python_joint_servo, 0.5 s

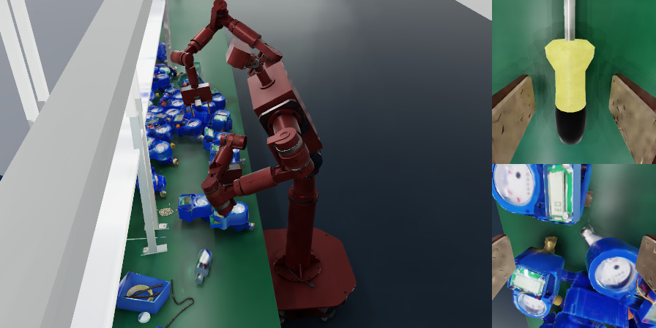R joints 58 58 -37 -93 122 76 -44, 463 -365 219, -16 -1 -99, 99 1 -16, 74. L joints -2 98 6 -102 -64 94 -26, 365 52 25, 0 -1 -100, -99 -11 0, 45. Base. Head 0 65. Camera 411 1685 1301, -7 -82 -56, -100 8 0
right.servo_j([1.011, 1.021, -0.654, -1.632, 2.130, 1.323, -0.765])
right.gripper.move(0.074)
left.servo_j([-0.036, 1.715, 0.097, -1.775, -1.116, 1.633, -0.461])
left.gripper.move(0.045)
base.move(0.000, 0.000, 0.000)
head.move(0.001, 1.133)

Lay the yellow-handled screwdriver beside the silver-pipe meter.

left.servo_j([-0.040, 1.711, 0.089, -1.781, -1.123, 1.640, -0.462])
left.gripper.move(0.000)
